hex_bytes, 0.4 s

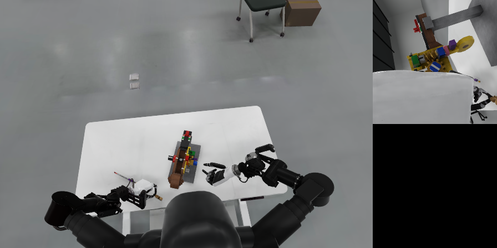R 68 1010 333, -74 16 65, -7 94 -32, 40, tips -59 129 185, -67 185 196, -55 135 143, -77 133 138, -98 136 136. L -199 1185 238, 39 86 -34, 59 5 81, 11, tips 24 138 189, 29 170 200, 30 137 150, 52 135 148, 72 138 148. Camera 1229, -2 87 50, 100 2 0

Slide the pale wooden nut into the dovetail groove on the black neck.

8008008008008008007DF80080080080080080080080080080080080080080080088AA0863D7AC84A725FFF800800800800800800800800800800800800800800800
